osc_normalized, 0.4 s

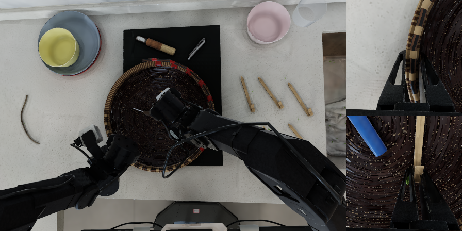R 327 6 29, 20 15 -97, 59 -81 0, 7. L 268 215 47, 42 22 -88, 45 -89 -1, 14. Camera 297 -26 706, 6 9 -99, -6 -99 -10

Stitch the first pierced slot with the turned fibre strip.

[-0.164, -0.163, 0.317, -0.016, 0.005, 0.062, 1.00, 0.000, 0.000, 0.000, 0.000, 0.000, 0.000, 1.00]
